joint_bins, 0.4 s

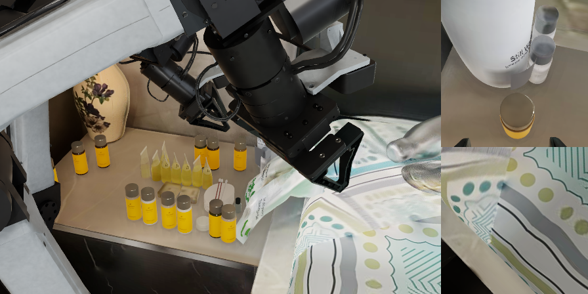R joints -12 76 99 -83 -7 -11, 276 -185 315, 51 2 -86, 3 -100 0, 98. L joints 26 101 68 -26 38 46, 417 242 116, 64 -36 -68, -50 -86 -1, 37. Camera -34 -539 615, 42 74 -53, 87 -49 0

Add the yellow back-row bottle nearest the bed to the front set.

128 128 128 128 128 128 255 128 128 128 128 128 128 99
